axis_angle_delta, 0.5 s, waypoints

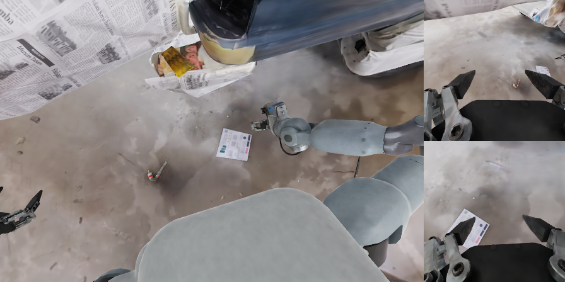R 393 -308 142, 49 2 -87, 5 -100 0, 101. L 297 457 523, 74 -31 -59, -38 -93 0, 101. Camera 109 8 1191, 23 -7 -97, -30 -95 0

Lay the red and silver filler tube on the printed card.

right position: -0.1 -5.7 5.6; rotation: 0.15 -0.98 -0.10 0.6
